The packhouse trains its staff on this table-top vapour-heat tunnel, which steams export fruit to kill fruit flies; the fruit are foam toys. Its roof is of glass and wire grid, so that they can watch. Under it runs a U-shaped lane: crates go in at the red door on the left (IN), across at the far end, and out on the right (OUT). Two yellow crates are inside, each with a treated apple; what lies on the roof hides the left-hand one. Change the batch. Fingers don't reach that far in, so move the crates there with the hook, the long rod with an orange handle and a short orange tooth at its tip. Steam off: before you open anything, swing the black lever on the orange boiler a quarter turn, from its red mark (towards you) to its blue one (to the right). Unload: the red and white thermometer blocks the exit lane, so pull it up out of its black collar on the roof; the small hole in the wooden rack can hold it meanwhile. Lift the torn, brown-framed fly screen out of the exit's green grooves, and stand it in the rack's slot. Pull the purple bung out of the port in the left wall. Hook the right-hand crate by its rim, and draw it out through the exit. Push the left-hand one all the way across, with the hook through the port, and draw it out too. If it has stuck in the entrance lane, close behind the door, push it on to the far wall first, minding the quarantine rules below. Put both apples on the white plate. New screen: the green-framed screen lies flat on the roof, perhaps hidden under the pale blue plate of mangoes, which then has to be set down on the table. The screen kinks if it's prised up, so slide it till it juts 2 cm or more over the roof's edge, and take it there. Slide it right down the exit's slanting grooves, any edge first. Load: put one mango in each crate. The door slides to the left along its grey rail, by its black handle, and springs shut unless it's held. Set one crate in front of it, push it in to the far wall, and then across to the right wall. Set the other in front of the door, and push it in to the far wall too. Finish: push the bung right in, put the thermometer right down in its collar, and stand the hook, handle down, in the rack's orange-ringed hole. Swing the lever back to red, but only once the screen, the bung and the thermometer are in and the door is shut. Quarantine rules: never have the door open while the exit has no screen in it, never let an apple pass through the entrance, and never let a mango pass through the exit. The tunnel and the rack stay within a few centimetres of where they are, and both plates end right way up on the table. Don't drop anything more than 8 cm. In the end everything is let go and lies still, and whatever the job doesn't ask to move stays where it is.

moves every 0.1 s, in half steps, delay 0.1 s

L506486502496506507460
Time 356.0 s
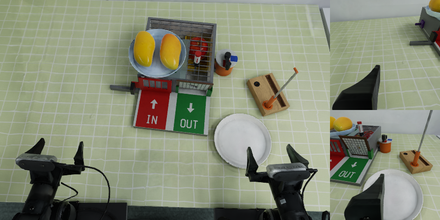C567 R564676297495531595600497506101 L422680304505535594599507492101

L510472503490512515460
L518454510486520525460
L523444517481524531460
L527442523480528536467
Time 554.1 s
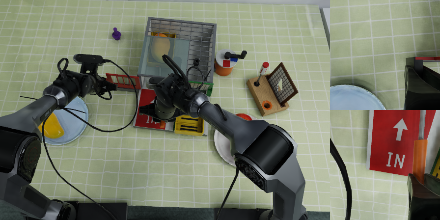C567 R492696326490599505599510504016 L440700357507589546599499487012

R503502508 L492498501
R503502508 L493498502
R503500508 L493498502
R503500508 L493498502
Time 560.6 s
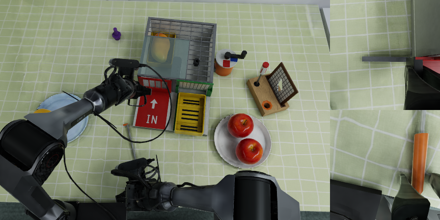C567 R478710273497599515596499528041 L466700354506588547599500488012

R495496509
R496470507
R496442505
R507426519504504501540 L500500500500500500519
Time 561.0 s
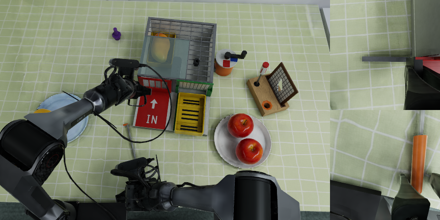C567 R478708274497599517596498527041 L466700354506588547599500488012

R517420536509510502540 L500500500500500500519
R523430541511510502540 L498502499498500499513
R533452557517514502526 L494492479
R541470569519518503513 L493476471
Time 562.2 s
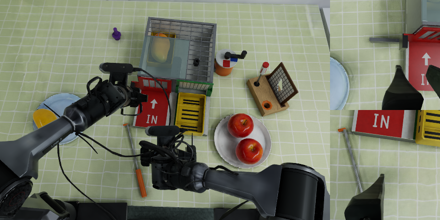C567 R499695303506589545600494499101 L464684337504589545600499493042

R539486541516510506500 L482514419484486500500
R541486541516510506500 L479514414483484498500
R549486544516512506500 L477516401482482500500
R538488535513510506500 L480516419484486500500
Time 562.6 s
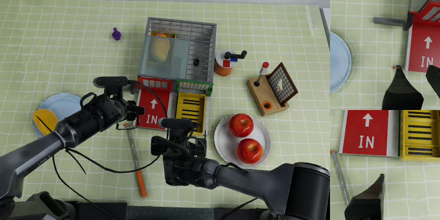C567 R507693309508585552600496493101 L462684325503591541600497500042

R528488526510508506500 L488522419483484501500
R521488521509506505500 L496526412482484500500
R524490521509506505500 L498528401480482499500
R518492516507504504500 L495524420484484500500
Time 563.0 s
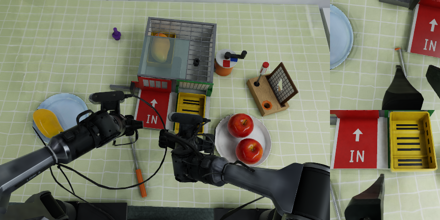C567 R511692313509582556599497488101 L462685313501594535600496506042

R511492509505502504500 L507526421484484500500
R503494503 L519528419483484501500
R502494501 L527532413482484500500
R502496501 L519530429483486501500
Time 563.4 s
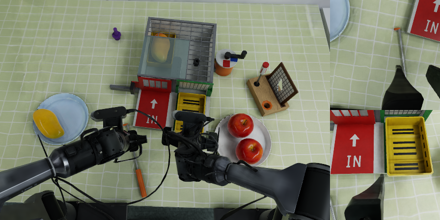C567 R512692314509581557599498487101 L466686302502595530599494513042

R500496503 L519534429483486504500
R500496503 L524538423484488507500
L530540415484486507500
L520532433486488507500
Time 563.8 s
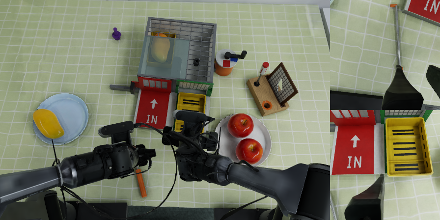C567 R512692314508581558599499487101 L471689292502597526598494518042

L516528435489488507500
L512526437491488508500
L511526438491488508500
L507524446491488508500
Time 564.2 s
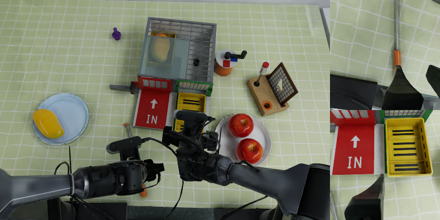C567 R512691315508581558599499487101 L477692282500598522597495523042

L503522453493490508500
L496518468493492508500
L492518472495494509500
L491518474495494509500
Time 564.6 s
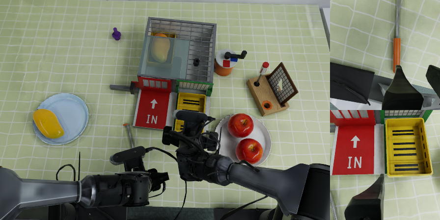C567 R512691315508581558599499487101 L479693277500598520597495526042

L492518472495494509500
L492518472495494509500
L492516472495494509500
L492516472495494509500
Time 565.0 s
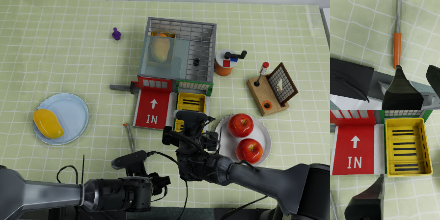C567 R512691315508581558599499487101 L480694274499598520596496527042

L490516478495496509500
L487516484496496507500
L485514487496496507500
L486514488496496507500
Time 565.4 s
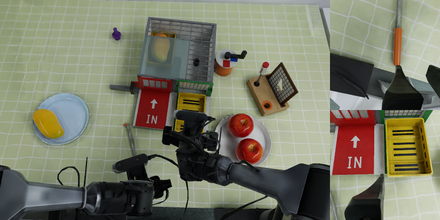C567 R512691315508581558599499487101 L480694273499598519596496528042

L486514488496498507500
L485514490496498507500
L487512491496498507500
L488510495498498506500
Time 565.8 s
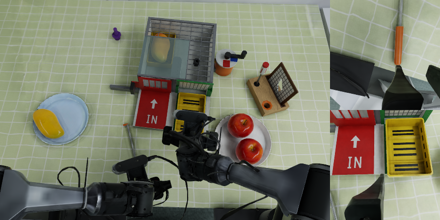C567 R512691315508581558599499487101 L480695272497598518596497528042

L491506498
L494504498
hold
hold
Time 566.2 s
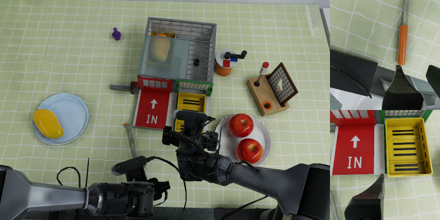C567 R512691315508581558599499487101 L479696271496598517596499529042

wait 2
R501516511 L496522507500502500500
R503530521 L493542515
R504530520 L498538514
R504536520 L505538515
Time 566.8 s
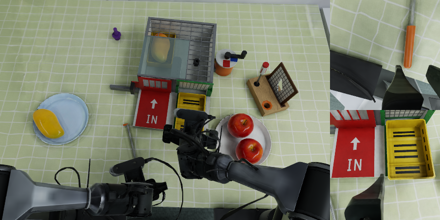C567 R513694317507581558599500487101 L476701271493598516596502529042

R503536518 L510536516502504494500
R503536518 L507536516504504495500
R504532514 L508530515504504495500
R505526512 L510524513
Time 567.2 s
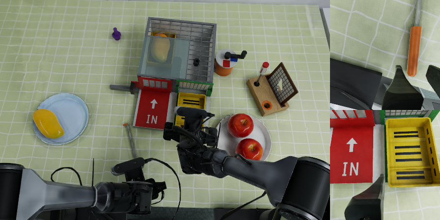C567 R513698320507581558599500487101 L476707272493598517596502528042

R504524511 L510520513
R503522508 L508518512
R503522508 L508518512
R503522508 L509518511
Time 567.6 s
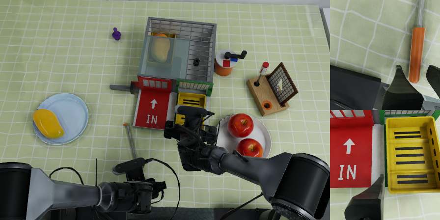C567 R513700322507581558599500488101 L476710273493598517596502527042

R505520507 L509516511
R503516503 L508510509
R503512500 L509504508
R503512500 L509500508
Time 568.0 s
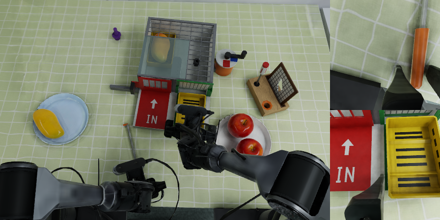C567 R514701323507581558599500488101 L476712274494598518596501527042

R503510500 L509500508
R504510498500500497482 L508500507501500496460
R501508498500500497482 L509500508501500496460
R501506498498500499491 L506500505500500497474
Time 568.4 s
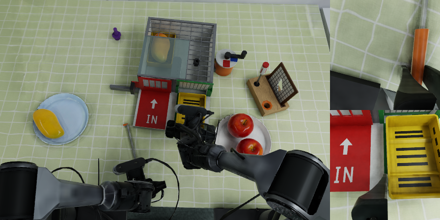C567 R514702323507581558599500487092 L476712274494598518596501528016

R500504497498500499492 L505500504500500497485
R500504497498500499492 L503500505500500497485
R500504497 L503500503498500499485
R500504497
